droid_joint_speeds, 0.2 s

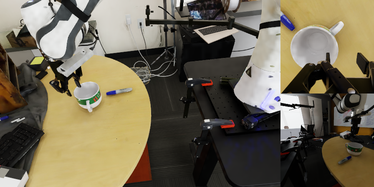R joints -5 46 -6 -89 4 135 20, 690 -127 146, -2 -1 -100, 56 83 -2, 55. Camera 419 449 643, 0 -71 -70, -99 9 -9

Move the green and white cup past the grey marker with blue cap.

[0.00, 0.03, 0.00, 0.01, 0.00, 0.02, 0.00, 0.38]
